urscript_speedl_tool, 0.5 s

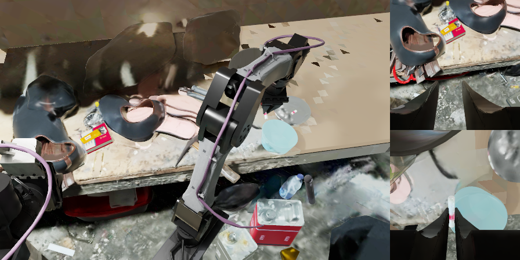R 217 745 649, -3 92 38, 100 2 4, 7. L -298 616 344, -2 33 94, 100 0 2, 30. Camera 854, 1 80 61, 100 -1 0

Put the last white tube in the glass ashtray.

speedl(in_tool([0.066, 0.154, 0.145, -0.13, 0.03, 0.30]), a=5) # right
rq_move(255) # right
speedl(in_tool([0.000, 0.000, 0.000, 0.00, 0.00, 0.00]), a=5) # left
rq_move(168) # left
